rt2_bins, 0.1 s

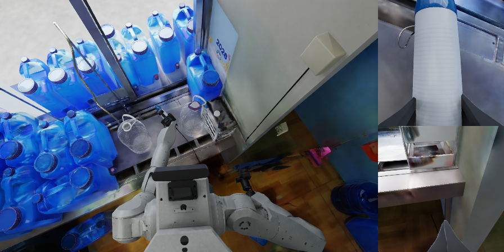R 236 -403 81, 95 14 -28, 15 -99 0, 0. L 676 103 94, 58 16 -80, 55 -80 24, 44. Camera 73 -28 1518, 34 -2 -94, -9 -100 -1

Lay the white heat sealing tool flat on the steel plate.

0 128 128 128 128 128 128 255 133 131 127 128 131 129 255
